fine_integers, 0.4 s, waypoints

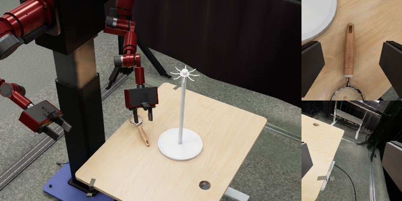R 286 -438 299, 93 0 -36, 13 -94 33, 78. L 395 -23 97, 35 -42 -83, -56 -81 18, 62. Camera 1204 -1306 1439, -40 67 -63, 86 51 0
28609,-43766,29859,23994,4411,16419,7751,39507,-2286,9727,26266,-7498,6776,6178

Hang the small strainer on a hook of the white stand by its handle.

28609,-43766,29859,23994,4411,16419,7751,40217,-3492,2704,26317,-8143,6228,3720
